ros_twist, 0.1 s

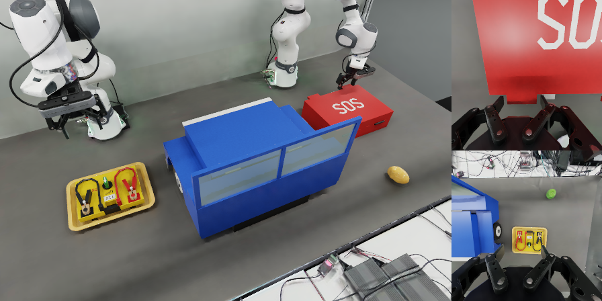R 567 -555 480, 2 1 -100, 1 -100 -1, 84. L 286 730 95, -9 0 -100, 2 -100 -1, 85. Camera 1335 -459 1077, -64 29 -71, 41 91 0

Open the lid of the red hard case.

right_twist: {linear: {x: 0.000, y: 0.000, z: 0.000}, angular: {x: 0.00, y: 0.00, z: 0.00}}
right_gripper: {position: 0.085}
left_twist: {linear: {x: 0.000, y: 0.000, z: 0.000}, angular: {x: 0.00, y: 0.00, z: 0.00}}
left_gripper: {position: 0.085}
